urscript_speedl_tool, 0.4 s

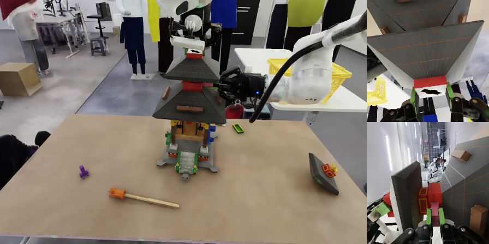R 98 276 619, -99 -1 12, -1 100 1, 13. L 39 174 629, 7 86 50, -99 0 14, 49. Camera 577, 1 57 82, 100 -2 0

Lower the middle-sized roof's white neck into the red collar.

speedl(in_tool([0.000, 0.000, -0.001, 0.00, 0.00, 0.00]), a=5) # right
rq_move(177) # right
speedl(in_tool([-0.001, 0.002, 0.000, 0.00, 0.00, 0.00]), a=5) # left
rq_move(56) # left
